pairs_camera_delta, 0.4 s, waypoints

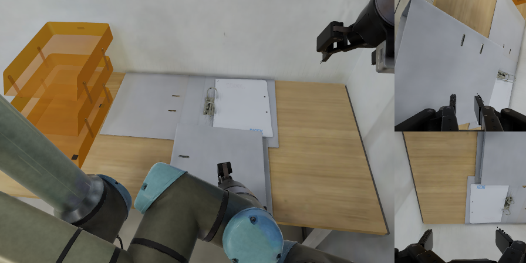R 293 -143 540, 9 17 98, -99 -6 10, 87. L 64 127 656, -2 -4 100, -16 -99 -4, 28. Camera 774, -5 -62 -78

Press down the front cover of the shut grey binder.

L: position x=-11 y=+125 z=+14 rotation rx=+29.3 ry=+0.0 rz=+7.5 grip=+1
